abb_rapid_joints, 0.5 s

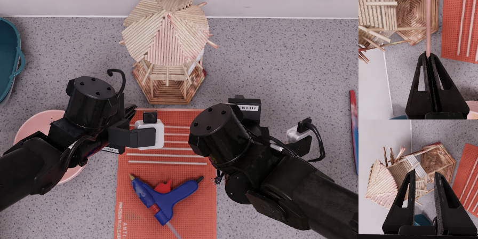R joints 47 105 -78 17 -41 122, 373 -101 205, 76 -7 -65, -65 -1 -76, 20. L joints -33 109 -66 -2 2 69, 394 84 128, 55 -39 -74, -80 2 -61, 3. Camera 149 7 857, 30 -2 -95, 0 -100 2
T_ROB_R: MoveAbsJ [47.1,104.9,-77.7,17.4,-41.5,122.0], vmax, fine, tool0;
T_ROB_R: g_MoveTo 20.2;
T_ROB_L: MoveAbsJ [-32.8,108.9,-65.5,-2.2,1.8,69.1], vmax, fine, tool0;
T_ROB_L: g_MoveTo 3.4;

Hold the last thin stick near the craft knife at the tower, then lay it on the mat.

T_ROB_R: MoveAbsJ [45.0,101.0,-71.8,14.3,-40.0,120.6], vmax, fine, tool0;
T_ROB_R: g_MoveTo 19.9;
T_ROB_L: MoveAbsJ [-29.1,121.5,-76.8,8.1,-4.1,67.7], vmax, fine, tool0;
T_ROB_L: g_MoveTo 0.0;
